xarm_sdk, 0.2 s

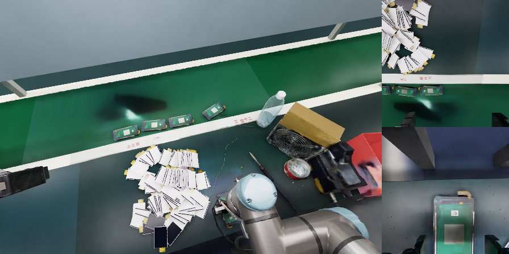R 252 -129 43, -1 0 -100, 2 100 0, 71. L 378 297 416, 46 -1 -89, 1 100 -1, 87. Camera 224 23 735, 48 -13 -87, -26 -97 0
right.set_servo_cartesian([252.0, -128.8, 42.8, 180.0, -0.4, 178.8])
right.set_gripper_position(687)
left.set_servo_cartesian([377.9, 297.1, 416.4, -179.2, 27.7, 179.9])
left.set_gripper_position(848)

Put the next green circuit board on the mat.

right.set_servo_cartesian([252.1, -128.8, 61.2, 179.9, 0.0, 178.8])
right.set_gripper_position(692)
